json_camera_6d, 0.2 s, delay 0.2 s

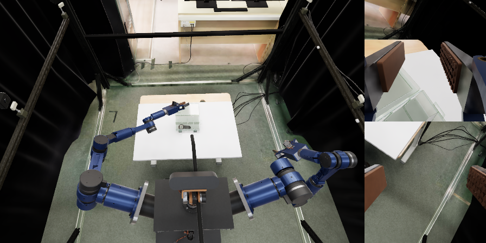R 541 141 1072, -6 -3 100, 80 -60 3, 75. L 26 -133 1447, 80 -36 47, 58 25 -78, 38. Camera 1370, 0 -49 -87
{"right": {"position": [0.541, 0.141, 1.072], "rotation": [-0.600, -0.798, -0.056, 0.798, -0.602, 0.029], "gripper": 0.075}, "left": {"position": [0.026, -0.133, 1.447], "rotation": [-0.165, -0.896, -0.411, 0.575, 0.251, -0.778], "gripper": 0.038}}

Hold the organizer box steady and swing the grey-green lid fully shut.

{"right": {"position": [0.541, 0.140, 1.072], "rotation": [-0.601, -0.798, -0.057, 0.798, -0.603, 0.029], "gripper": 0.075}, "left": {"position": [-0.039, -0.121, 1.521], "rotation": [-0.561, -0.827, 0.039, 0.478, -0.363, -0.800], "gripper": 0.040}}
